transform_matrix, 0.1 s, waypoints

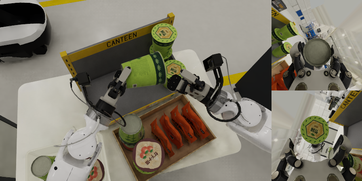R 467 -137 384, 67 70 24, 34 -1 -94, 125. L 510 -1 401, 64 -71 29, -42 0 91, 83. Camera 196 63 897, 44 -13 -89, -28 -96 0
right matrix: 0.658 0.340 0.671 0.467 -0.713 -0.005 0.701 -0.137 0.242 -0.940 0.239 0.384; gripper: 0.125
left matrix: 0.649 -0.416 0.637 0.510 0.700 -0.001 -0.714 -0.001 0.297 0.909 0.291 0.401; gripper: 0.083

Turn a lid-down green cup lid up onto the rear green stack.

right matrix: 0.656 0.343 0.673 0.472 -0.715 -0.006 0.700 -0.131 0.244 -0.939 0.241 0.387; gripper: 0.126
left matrix: 0.646 -0.423 0.635 0.510 0.701 0.000 -0.713 0.000 0.302 0.906 0.296 0.403; gripper: 0.042
